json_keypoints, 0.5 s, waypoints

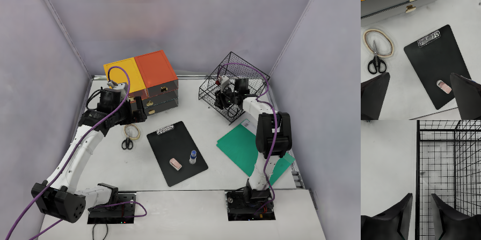R 488 -207 104, 59 52 -62, 66 -76 -1, 30. L 303 194 249, 66 -26 -71, -6 -95 30, 90. Camera -162 9 970, 53 -1 -85, -2 -100 0
{"right": {"points": [417.3, -269.7, 178.1, 471.5, -188.6, 104.0, 504.1, -226.1, 103.4]}, "left": {"points": [223.6, 225.5, 333.6, 299.4, 141.4, 265.7, 305.7, 246.2, 232.3]}}

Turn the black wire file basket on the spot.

{"right": {"points": [414.2, -264.7, 171.1, 475.2, -191.8, 96.1, 496.2, -216.9, 95.9]}, "left": {"points": [223.6, 225.5, 333.6, 299.4, 141.3, 265.7, 305.7, 246.2, 232.3]}}
